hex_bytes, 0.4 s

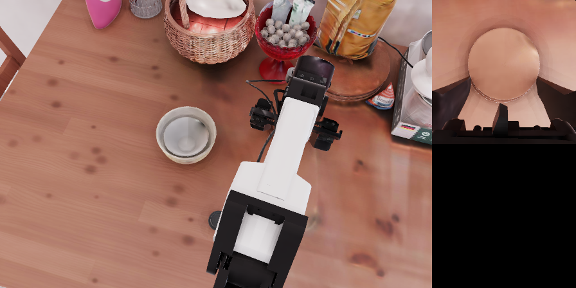R 154 742 407, 11 94 31, 94 0 -35, 82. Camera 766, 0 89 45, 100 0 0

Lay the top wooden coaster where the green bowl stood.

84276059281B8007CA508
